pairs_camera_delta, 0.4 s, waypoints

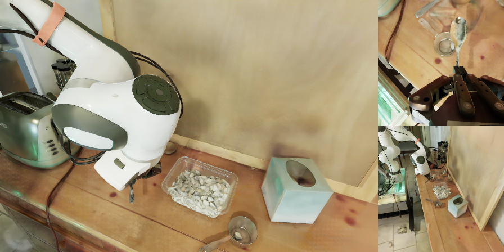R -152 139 562, -32 52 79, 93 4 36, 6. Camera 528, 4 -82 -57

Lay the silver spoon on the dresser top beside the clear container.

position x=+55 y=+54 z=-55 rotation rx=-0.6 ry=-1.3 rz=+0.0 grip=-6
